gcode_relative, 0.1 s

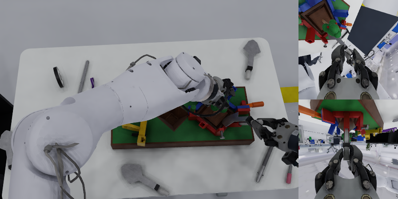R 396 -262 190, 58 58 -57, -70 71 1, 17. L 467 -174 244, 12 -66 -74, 39 -66 65, 23. Camera 139 72 1019, 39 -2 -92, -6 -100 0

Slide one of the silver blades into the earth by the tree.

T1 G91 G1 X0.9 Y0.8 Z-1.8 A0.0 B0.0 C0.0 S0.0
T2 G91 G1 X0.0 Y0.0 Z0.0 A0.0 B0.0 C0.0 S23.6
